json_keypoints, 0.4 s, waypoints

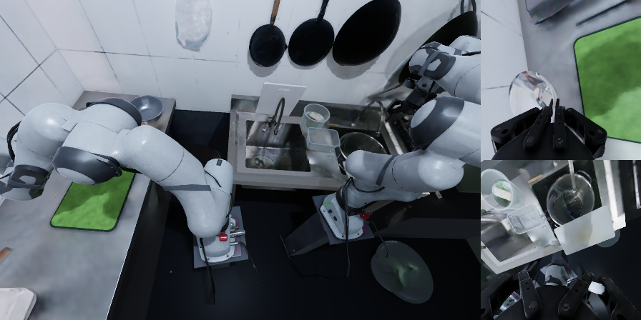R 241 -538 667, -14 10 -98, -58 -82 0, 85. L 265 1023 458, 22 30 -93, -35 -86 -36, 8. Camera -259 311 1274, 53 -16 -83, -17 -98 8
{"right": {"points": [258.7, -549.5, 785.5, 271.7, -495.0, 667.1, 211.1, -580.4, 667.5]}, "left": {"points": [238.6, 987.1, 569.2, 260.3, 1011.2, 452.8, 270.1, 1035.2, 463.0]}}

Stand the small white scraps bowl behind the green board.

{"right": {"points": [258.7, -549.5, 785.5, 271.6, -495.1, 667.2, 211.2, -580.3, 667.6]}, "left": {"points": [239.7, 987.5, 543.1, 263.2, 1015.0, 428.2, 270.3, 1032.2, 435.6]}}
